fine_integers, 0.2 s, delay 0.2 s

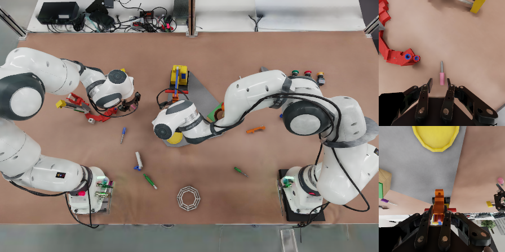R 391 99 131, 71 -6 -71, 8 100 -1, 30. L 410 353 34, 10 13 -99, 70 -71 -2, 40. Camera -83 20 1058, 34 0 -94, 0 -100 0
39114,9935,13117,947,23536,-488,3046,41046,35305,3394,-28269,-11583,-2156,4049

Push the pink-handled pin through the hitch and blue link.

39326,9928,12909,906,23447,-426,0,41432,34920,1937,-28461,-11669,-2137,4002
